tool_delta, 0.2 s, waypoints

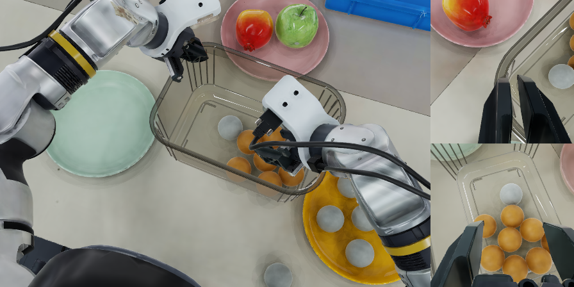R 76 569 237, -50 74 44, 67 1 74, 52. L -17 573 373, 56 80 21, 37 -1 -93, 7. Camera 695, 0 93 37, 100 0 0

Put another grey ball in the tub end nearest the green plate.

R495477457505511498501 L500500500500500500493
